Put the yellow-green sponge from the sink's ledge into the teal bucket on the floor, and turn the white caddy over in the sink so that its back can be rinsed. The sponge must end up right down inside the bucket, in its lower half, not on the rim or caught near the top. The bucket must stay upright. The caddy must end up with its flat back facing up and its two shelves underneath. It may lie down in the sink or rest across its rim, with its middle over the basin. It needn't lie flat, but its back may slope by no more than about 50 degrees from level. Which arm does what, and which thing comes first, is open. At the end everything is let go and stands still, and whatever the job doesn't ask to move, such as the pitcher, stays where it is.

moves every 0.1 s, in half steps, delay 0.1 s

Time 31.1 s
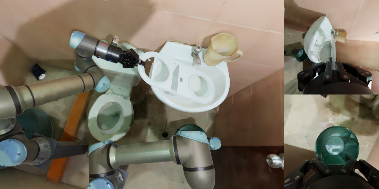C573 R607829250498600500483500599087 L503669341593532481534406507011

L533552526506498486490
L523544520505498490490
L512536511504500493490
L509534510505502494490
L504534507505502494490
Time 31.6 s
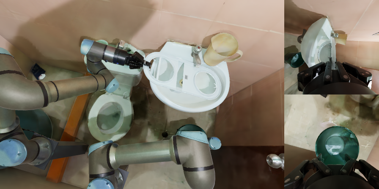C573 R607829250498600500483500599087 L509678345596524483525403504011

L502534508507500496490
L502530506505500496490
L502526506
L501518504
L499508504
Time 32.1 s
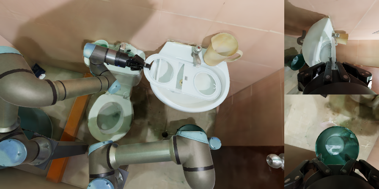C573 R607829250498600500483500599087 L509685346596521483522402500011

L501506504
L501506504
L501506504
L501506502
L501506502
L501504502
L501504502
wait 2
L498502501502500499540
L498502501502500499540
L496502501500500500540
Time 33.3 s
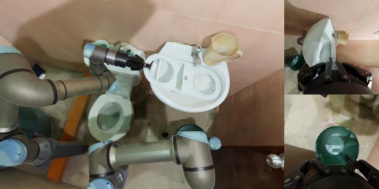C573 R607829250498600500483500599087 L509685346596521483521402499017

L497502503498500501530
L487500504500500500521
L478498504500500500508
L450490508500500500517
L431480512500500500513
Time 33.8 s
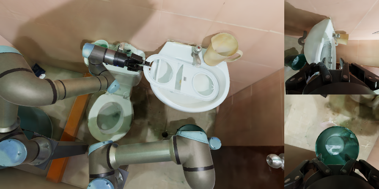C573 R607829250498600500483500599087 L507686346596521483522402500057

L415478516502500499526
L417478516502500499514
L437482512501500498517
L456486507499500498505
L482492501
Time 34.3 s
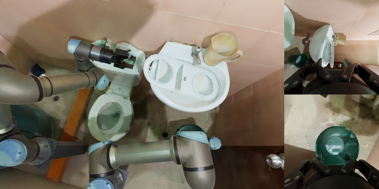C573 R607829250498600500483500599087 L490682350596521483521402500085

L490494501
hold
hold
hold
hold
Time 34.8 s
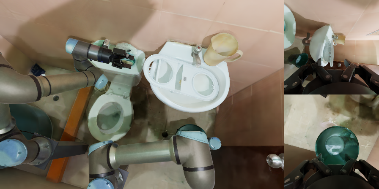C573 R607829250498600500483500599087 L489681350596521483521402500087

hold
hold
hold
hold
hold
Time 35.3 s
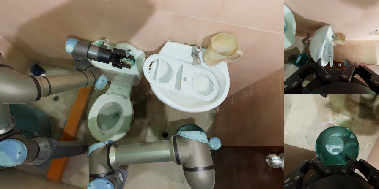C573 R607829250498600500483500599087 L489681350596520483521402500087

hold
hold
hold
hold
hold
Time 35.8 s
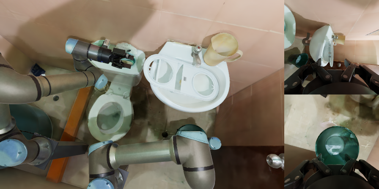C573 R607829250498600500483500599087 L489681350596520483521402500087

done
